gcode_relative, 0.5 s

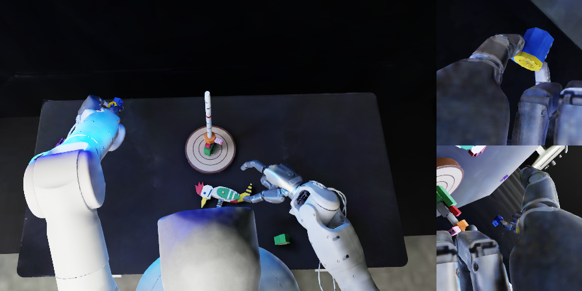R 370 -90 131, -1 74 -67, -100 -2 -1, 78, tips -58 -51 203, -57 -144 203, -26 -75 100, -5 -78 94, 13 -85 83. L 609 315 166, 41 -32 -85, 32 93 -20, 25, tips -42 80 195, -43 114 197, -25 76 99, -4 79 94, 15 84 84. Camera 67 -8 1231, 36 0 -93, -1 -100 -1

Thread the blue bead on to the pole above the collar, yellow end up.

T1 G91 G1 X4.1 Y-0.2 Z12.7 A1.4 B0.2 C4.1 S79.5
T2 G91 G1 X1.7 Y-15.9 Z19.0 A-1.2 B0.5 C-2.1 S0.0
